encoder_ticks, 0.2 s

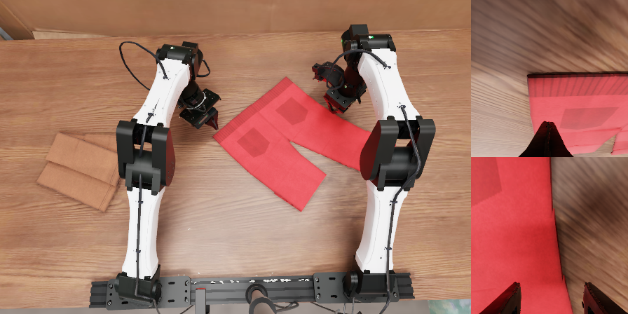R joints -1 140 127 -79 0 -43, 473 -257 65, -1 -1 -100, 68 -74 0, 40. L joints -12 146 130 -86 26 -54, 422 89 56, -27 -40 -88, 71 -69 9, 0. Camera 35 36 906, 33 0 -94, -2 -100 0
2039,3639,3490,1145,2044,1563,40,1910,3703,3528,1069,2349,1436,0

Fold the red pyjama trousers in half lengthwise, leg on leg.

2039,3639,3490,1145,2044,1563,40,1910,3713,3534,1067,2360,1427,0
